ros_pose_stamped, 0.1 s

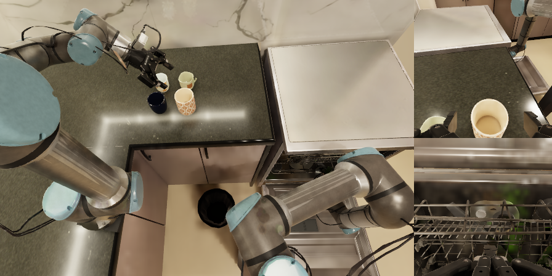R 620 -571 386, 56 20 -81, -35 94 -1, 1. L 502 205 1045, 11 -69 -72, -99 -16 0, 88. Camera 33 -155 1662, 40 21 -89, 33 -94 -7
right_pose: {position: {x: 0.6196, y: -0.5707, z: 0.3858}, orientation: {x: -0.168, y: 0.935, z: 0.052, w: 0.308}}
right_gripper: {position: 0.0005}
left_pose: {position: {x: 0.5017, y: 0.2048, z: 1.0448}, orientation: {x: 0.706, y: -0.600, z: 0.287, w: 0.243}}
left_gripper: {position: 0.0875}

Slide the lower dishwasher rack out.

right_pose: {position: {x: 0.6346, y: -0.5625, z: 0.3671}, orientation: {x: -0.168, y: 0.935, z: 0.053, w: 0.307}}
right_gripper: {position: 0.0004}
left_pose: {position: {x: 0.5018, y: 0.2048, z: 1.0448}, orientation: {x: 0.705, y: -0.600, z: 0.288, w: 0.244}}
